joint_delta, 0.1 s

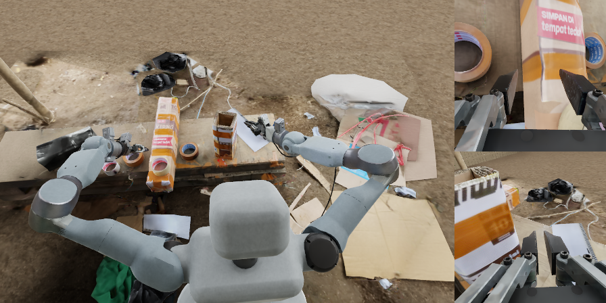R joints -135 -42 78 93 105 11 -3, 682 -105 218, 73 60 -33, 61 -79 -9, 11. L joints -74 -33 138 -77 -126 35 21, 597 428 158, 47 -33 -82, -8 -94 34, 49. Camera -139 46 1186, 56 -3 -83, -8 -100 -2

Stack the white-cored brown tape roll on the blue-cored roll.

R471465504423490476436489 L511494505506519485496501
